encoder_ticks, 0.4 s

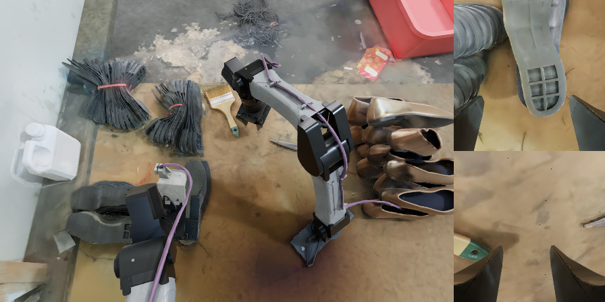R joints -6 124 102 -70 16 60, 388 -286 49, -6 -26 -96, -91 -39 16, 42. L joints -25 84 74 -54 9 18, 284 81 157, 32 -33 -89, -71 -71 1, 77. Camera 167 13 821, 25 -21 -95, -64 -77 0
1981,3458,3207,1257,2225,2733,42,1768,3005,2885,1437,2155,2252,77

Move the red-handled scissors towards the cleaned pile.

1942,3333,3071,1259,2275,2952,43,1776,2986,2878,1438,2162,2255,77
